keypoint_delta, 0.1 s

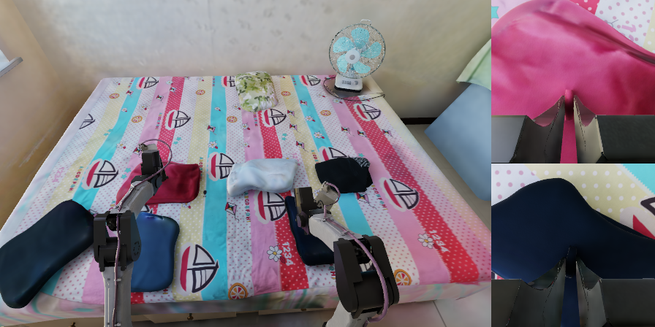R 260 832 473, 50 68 53, 73 0 -69, 11. L -388 810 690, -30 53 79, 93 0 36, 10. Camera 894, 0 73 68, 100 1 0

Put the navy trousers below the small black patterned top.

R501520492501513481484512496 L501499501517500507482500493
